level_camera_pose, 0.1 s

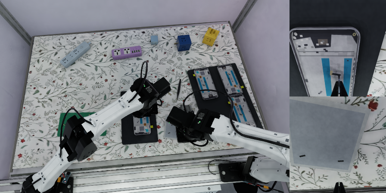R 166 739 106, 0 100 -1, 100 0 7, 2. L -5 760 211, -2 100 -1, 100 2 8, 2. Camera 790, 0 93 36, 100 0 0
R542685277500600499600500507002 L499690303498600499600502508002

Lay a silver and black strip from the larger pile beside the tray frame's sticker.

R542685277500600500600500507001 L499689303499600499600501508013
